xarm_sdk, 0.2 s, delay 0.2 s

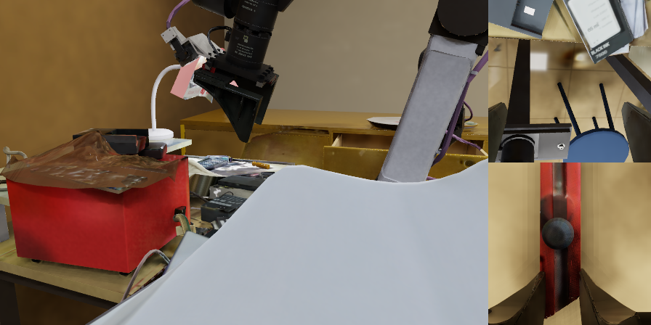R -20 -671 -49, 61 -35 -71, -50 -86 -1, 22. L 243 171 224, 34 -12 -93, 12 -98 17, 86. Camera 1 770 321, 37 -90 -24, -92 -39 0
right.set_servo_cartesian([-20.5, -671.2, -49.4, -179.5, -44.6, -30.5])
right.set_gripper_position(218)
left.set_servo_cartesian([243.0, 170.9, 223.8, 169.8, -18.8, 10.3])
left.set_gripper_position(838)

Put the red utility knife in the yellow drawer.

right.set_gripper_position(550)
left.set_servo_cartesian([242.9, 170.9, 223.9, 169.8, -18.9, 10.3])
left.set_gripper_position(849)
